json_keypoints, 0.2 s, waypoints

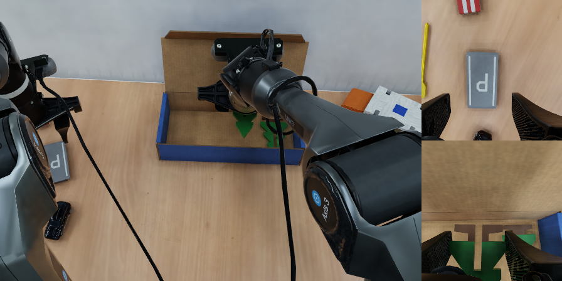R 447 -9 85, 52 -3 -85, 0 -100 4, 55. L 336 343 80, 2 1 -100, 42 -91 0, 64. Camera -30 23 655, 56 4 -83, 7 -100 0
{"right": {"points": [383.8, -5.4, 187.6, 446.7, 28.2, 84.1, 446.4, -47.0, 86.8]}, "left": {"points": [334.1, 341.9, 199.8, 353.8, 304.5, 80.0, 319.0, 380.5, 79.7]}}

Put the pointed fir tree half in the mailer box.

{"right": {"points": [388.1, -4.0, 185.7, 452.0, 9.0, 83.4, 453.0, -25.6, 85.6]}, "left": {"points": [337.4, 346.0, 195.0, 353.4, 308.5, 74.5, 322.1, 386.9, 75.5]}}
